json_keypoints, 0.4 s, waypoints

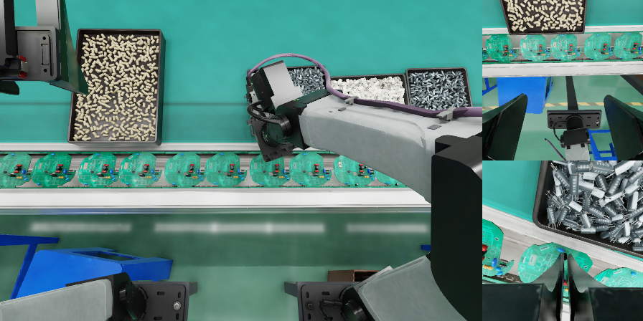R 314 -61 17, 36 15 -92, 37 -93 0, 4. L 271 250 308, 46 -2 -89, -1 -100 1, 87. Camera 55 6 558, 41 0 -91, 0 -100 0
{"right": {"points": [270.8, -78.8, 127.6, 309.9, -50.4, 17.1, 318.7, -72.4, 17.1]}, "left": {"points": [216.3, 252.2, 414.1, 270.7, 196.8, 308.1, 272.2, 303.8, 307.0]}}

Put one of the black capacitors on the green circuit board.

{"right": {"points": [270.9, -76.5, 128.2, 307.1, -42.1, 17.4, 321.5, -78.0, 17.7]}, "left": {"points": [216.3, 252.2, 414.1, 270.7, 196.8, 308.2, 272.2, 303.8, 307.0]}}
